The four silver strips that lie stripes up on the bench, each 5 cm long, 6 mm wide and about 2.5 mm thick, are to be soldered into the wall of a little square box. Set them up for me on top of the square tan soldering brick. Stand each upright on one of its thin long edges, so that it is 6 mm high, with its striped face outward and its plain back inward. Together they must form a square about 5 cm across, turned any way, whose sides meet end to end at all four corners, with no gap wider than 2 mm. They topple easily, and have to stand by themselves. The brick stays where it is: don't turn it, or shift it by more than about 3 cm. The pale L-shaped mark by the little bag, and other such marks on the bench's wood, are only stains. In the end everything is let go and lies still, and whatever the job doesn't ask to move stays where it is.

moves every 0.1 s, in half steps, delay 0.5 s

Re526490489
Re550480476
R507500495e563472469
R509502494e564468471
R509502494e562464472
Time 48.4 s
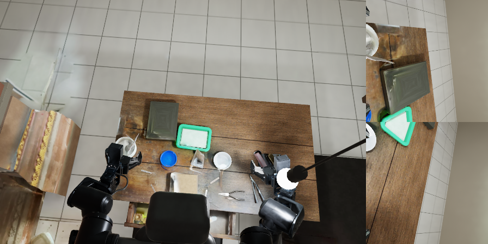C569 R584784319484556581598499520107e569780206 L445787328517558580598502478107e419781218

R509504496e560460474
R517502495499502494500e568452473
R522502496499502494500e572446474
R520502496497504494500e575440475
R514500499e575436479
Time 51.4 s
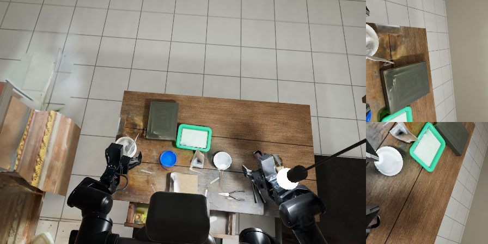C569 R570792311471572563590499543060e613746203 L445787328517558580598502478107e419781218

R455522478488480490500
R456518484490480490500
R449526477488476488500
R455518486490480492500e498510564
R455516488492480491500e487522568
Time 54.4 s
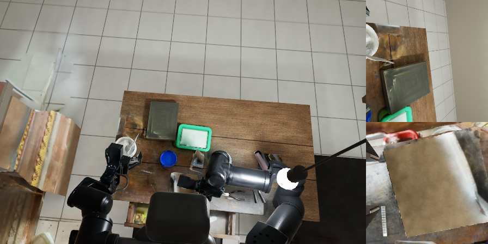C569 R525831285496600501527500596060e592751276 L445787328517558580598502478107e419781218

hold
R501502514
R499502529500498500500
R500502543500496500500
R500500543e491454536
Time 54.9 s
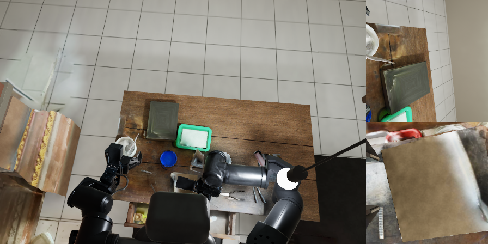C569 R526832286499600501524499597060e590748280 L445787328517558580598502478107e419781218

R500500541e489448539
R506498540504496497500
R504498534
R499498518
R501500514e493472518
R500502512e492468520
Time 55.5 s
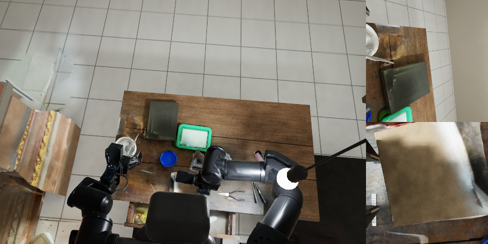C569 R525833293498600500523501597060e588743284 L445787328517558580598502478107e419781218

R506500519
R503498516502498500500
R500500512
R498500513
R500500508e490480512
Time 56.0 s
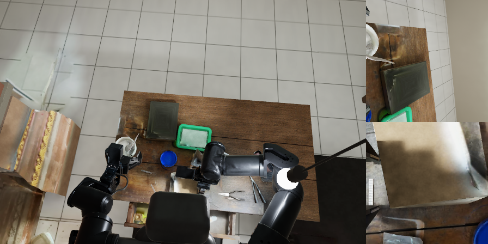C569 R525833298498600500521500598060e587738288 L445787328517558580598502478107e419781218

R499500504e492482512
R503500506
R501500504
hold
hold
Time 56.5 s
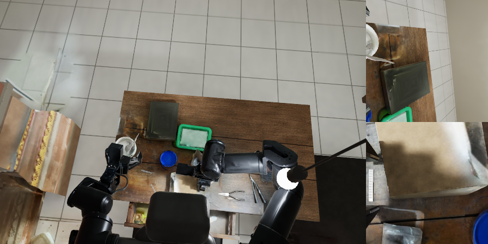C569 R525833301498600501521500598060e586734290 L445787328517558580598502478107e419781218

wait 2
R498504500
R498508500
R498510500
R500512498
R498512498
R497512496
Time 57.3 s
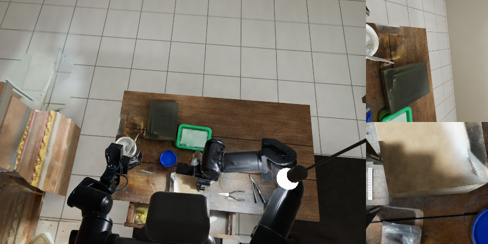C569 R525833302498600501520499598060e585733291 L445787328517558580598502478107e419781218

R497510496
R501508496
R502506498
R502506498e495494505
R502506498e495494505
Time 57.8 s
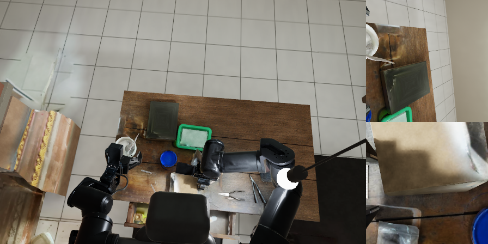C569 R525835302498600502520499598060e584733291 L445787328517558580598502478107e419781218

R502504500
R502504502
R500504500
R502504498
R500504498
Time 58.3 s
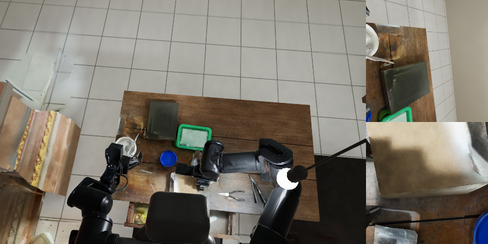C569 R525837302498600501520499598060e583734291 L445787328517558580598502478107e419781218

R502506498
R500500500
hold
R500498500
hold
R500498500500500500494
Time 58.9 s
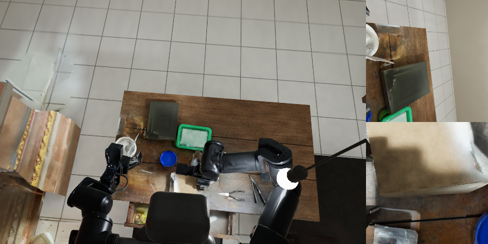C569 R525837302498600501520499598060e583733292 L445787328517558580598502478107e419781218

R500498500500500500494
R500498500500500500484
R500498502500500500486
R500500502500500500491
R502500502500500500495
R502494500500502502495
R502486500501502504495
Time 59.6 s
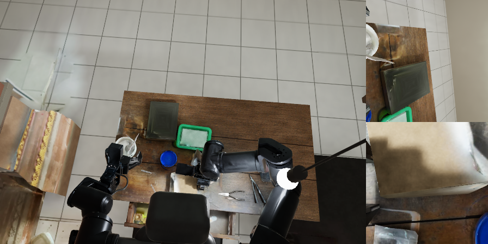C569 R525837302498600501520500598052e583733292 L445787328517558580598502478107e419781218

R498466500503504514505
R496448503507506523500
R501442504508508531500
R500442502509510535500
R502452500509512535500
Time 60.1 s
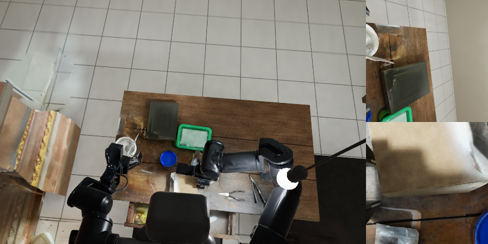C569 R525836302497600501521500598048e587732290 L445787328517558580598502478107e419781218

R499460496509512537500
R496474489511510535500e569508415
R496488480508510533500
R488498472507510535500
R488502472509512535500
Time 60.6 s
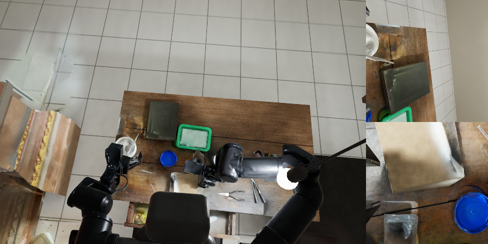C569 R524823303471595509528499596048e602727280 L445787328517558580598502478107e419781218

R487506462508512533500
R484508460508510533500
R482508459510510533500
R484510460510510533500
R482510459508510533500
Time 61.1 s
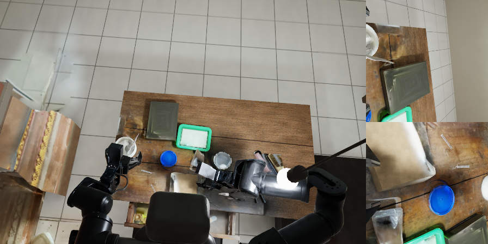C569 R520818301443579524536498593048e616729262 L445787328517558580598502478107e419781218

R485512462510510531500
R483512463512508530500
R483510465512508530500e483554475
R486510470512508530500e477560478
R490510478514510532500
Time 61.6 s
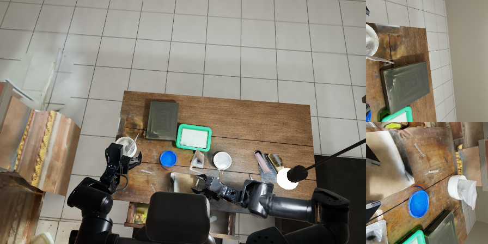C569 R515817295426556537544498590048e619734251 L445787328517558580598502478107e419781218

R493518483514508528500
R493524487510506520500
R497520493507506515500
R497514494504504511500
R498512498503502507500
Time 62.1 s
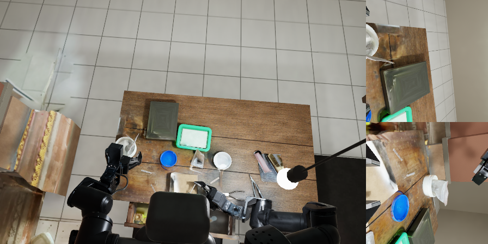C569 R511817290417523551552499585048e615747245 L445787328517558580598502478107e419781218

R498512500505502507500
R498512500505502507500
R498512498503502506500
R498506498
hold
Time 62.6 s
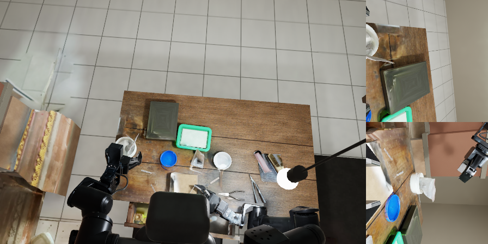C569 R510820288417509556556500583048e608757245 L445787328517558580598502478107e419781218

hold
hold
R500504502
R500508500
R500508500
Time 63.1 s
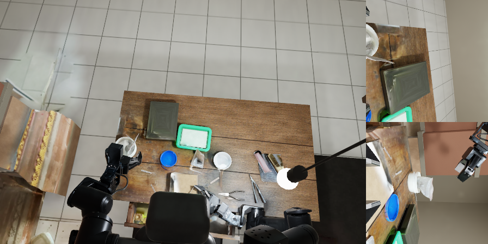C569 R510822288418504557557500582048e604761244 L445787328517558580598502478107e419781218

R500504500
R500504500
R498504500
R498504500
R500504500
hold
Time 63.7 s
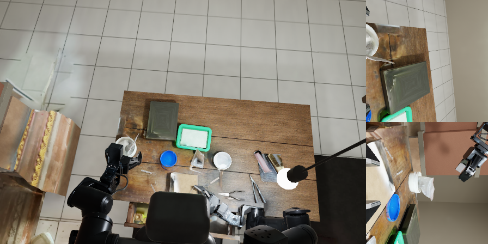C569 R510823288418504557557500582048e603762244 L445787328517558580598502478107e419781218

R500504500
R500506500
R500506500
R500500500
hold
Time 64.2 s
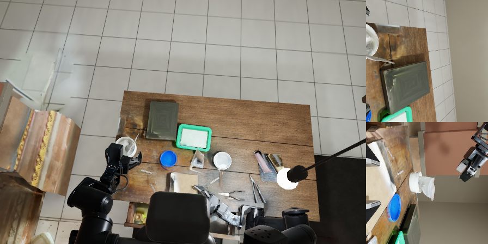C569 R510824288418504557557500582048e603763244 L445787328517558580598502478107e419781218

hold
hold
hold
R500500500500500502514
R500500500500500502513
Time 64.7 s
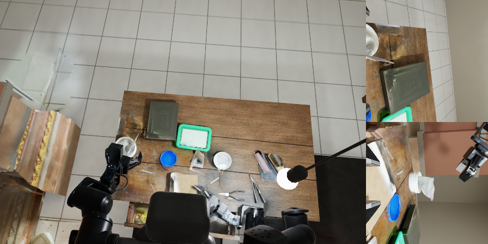C569 R510824288418503557557500582048e602763244 L445787328517558580598502478107e419781218

R498502500500500500509
hold
hold
hold
hold
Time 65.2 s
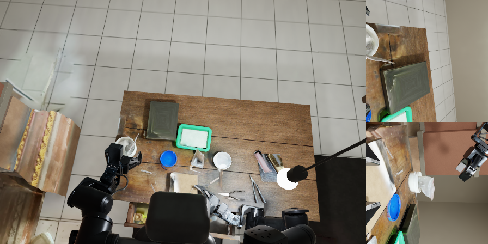C569 R510824288418503557557500582058e602763244 L445787328517558580598502478107e419781218

R504492497
R506486497500500498500
R507480497494504489500
R508474498489508484500
R506476499484512481460
R502486502481514475460
R500490500479514474467
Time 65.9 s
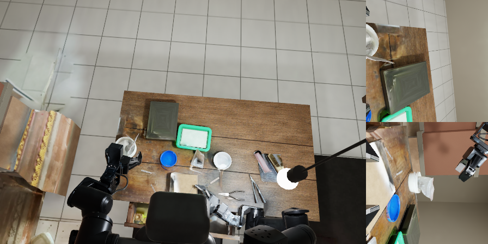C569 R510823288418503557557500582059e603762244 L445787328517558580598502478107e419781218

R500490502477516474486
R500492500477516476495
R496490501477514478500
R496492503475514478500
R495488507477514478500e496500513
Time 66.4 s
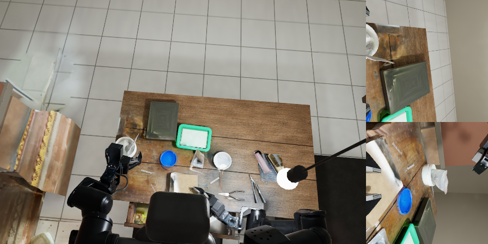C569 R511821287427527563565500576025e612752243 L445787328517558580598502478107e419781218

R493488507477514478500e489508518
R491490504476514480500
R491490504474514483500
R490488510474514483500
R490490512474514483500
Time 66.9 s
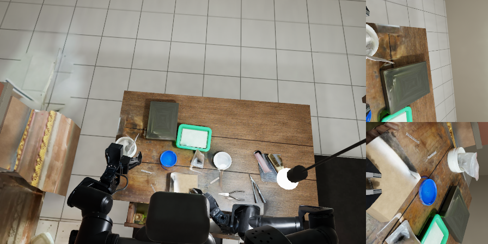C569 R513822287449560561576499564016e615747246 L445787328517558580598502478107e419781218

R490490514477514484500
R494492513479518486500
R494494513482522489500
R494496509484528493500
R496498509487534494500
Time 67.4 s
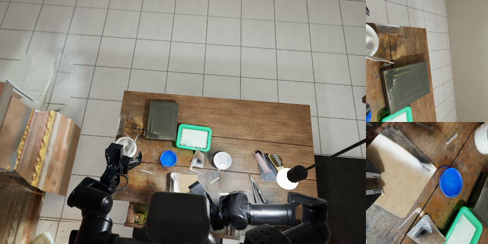C569 R512822286470583547585501553016e609751253 L445787328517558580598502478107e419781218

R494500501485536497500e472532493
R494502499485536497500e474532491
R493502497485536499500
R496502499486536501500
R498500498484536501500
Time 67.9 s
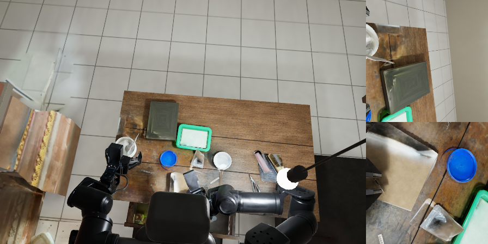C569 R512821288489593536595499531016e601756260 L445787328517558580598502478107e419781218

R498500498484536501500
R499498504488532500500
R502498508490532500500
R501498506488534502500e489478537
R499498504486534503500
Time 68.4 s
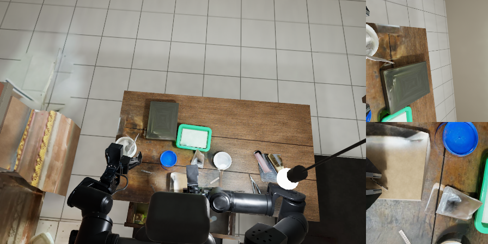C569 R511822287500597524600501497016e596760261 L445787328517558580598502478107e419781218

R499500504487534505500
R498504502487534507500
R500512498491526504500e496494509
R500516498494518503500e496486519
R501514504498510500500
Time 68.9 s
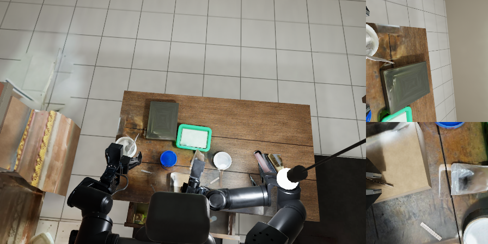C569 R511822287504599510594500466016e593756270 L445787328517558580598502478107e419781218

R503512504498508500500
R500510500498506502500
R500510498e498480521
R502512500e495474529
R503508506502500498500
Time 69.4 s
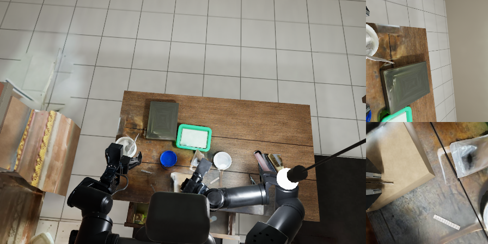C569 R511824287501600502584500446016e592755272 L445787328517558580598502478107e419781218

R503504504
hold
hold
hold
R500500500500500500484
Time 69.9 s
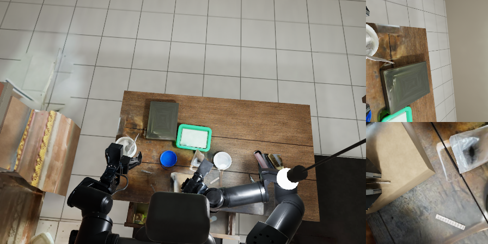C569 R511827287500600501582500443016e592753274 L445787328517558580598502478107e419781218

R500500502500500500484
R500500502500500500493
hold
hold
hold
R500494500500498500499
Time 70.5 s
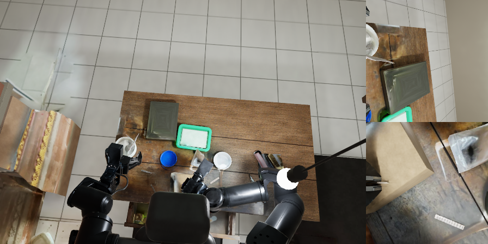C569 R511827287500600501582500443002e591753274 L445787328517558580598502478107e419781218

R500488500
R500484500500486500499
R498484502500476500499e502458532
R497490507500468500499e499450539
R496492511504462499499
R496496513504462499499
R494498509502462500499
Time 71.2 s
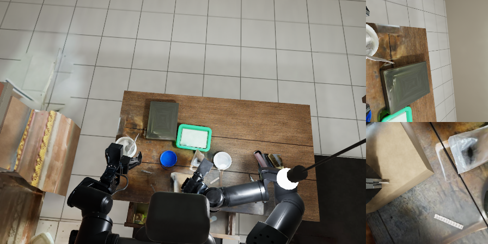C569 R511826287500600500584500446002e591752275 L445787328517558580598502478107e419781218

R492500512502464498499
R492500512502464498499e480462534
R490498512500462500499e478462535
R492496514502462500499
R496498511502478500499
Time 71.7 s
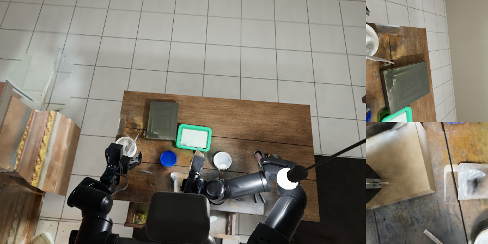C569 R509824288500600500597500477002e591743283 L445787328517558580598502478107e419781218

R495500507502478500499
R495502505502468498499
R495500507502464498499
R495500507502464500499
R497502507502472500499
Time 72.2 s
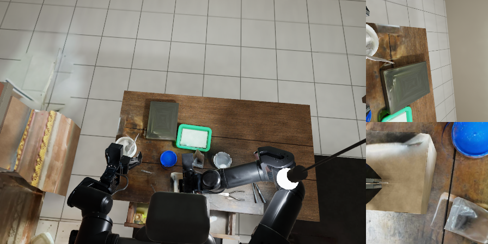C569 R507824289500600500600500507001e586736289 L445787328517558580598502478107e419781218

R499504506500482500499
R500502502500490500499
hold
hold
hold
